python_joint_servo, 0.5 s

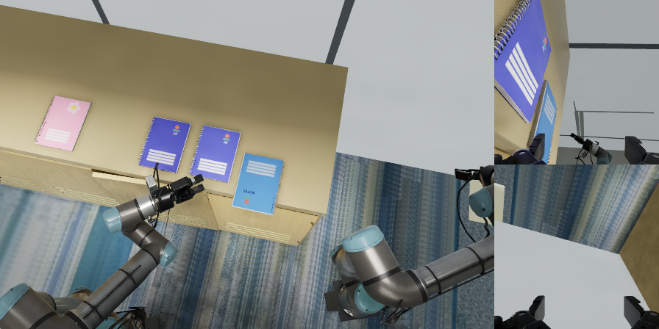R joints 15 -97 91 -92 -63 -70, 369 -861 405, 48 0 -88, 4 100 2, 88. L joints 44 -92 117 -200 -116 92, 421 65 502, 31 -95 -8, 2 -7 100, 88. Camera 6 -21 1753, 34 -5 -94, -14 -99 0
right.servo_j([0.263, -1.695, 1.590, -1.607, -1.092, -1.227])
right.gripper.move(0.088)
left.servo_j([0.772, -1.610, 2.041, -3.484, -2.025, 1.613])
left.gripper.move(0.088)

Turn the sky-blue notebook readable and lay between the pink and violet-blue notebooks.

left.servo_j([0.636, -1.618, 2.096, -3.618, -2.033, 1.576])
